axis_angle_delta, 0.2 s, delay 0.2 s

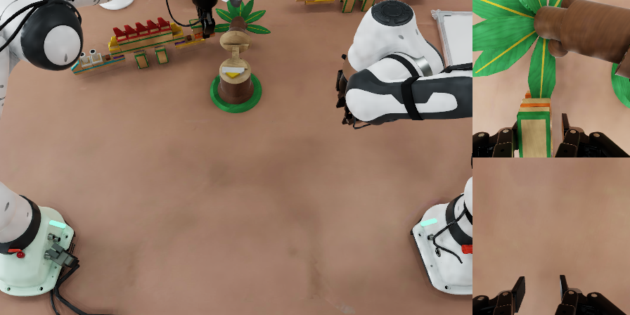R 268 -258 163, 0 0 -100, -98 -19 0, 46. L 609 112 82, -5 11 -99, -96 -28 1, 47. Camera -236 -6 1048, 40 2 -92, 0 -100 -2

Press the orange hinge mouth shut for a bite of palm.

right position: 0.0 0.0 0.0; gripper: 4.6
left position: 0.6 -0.4 1.1; rotation: -0.54 -0.84 0.10 1.3; gripper: 4.7
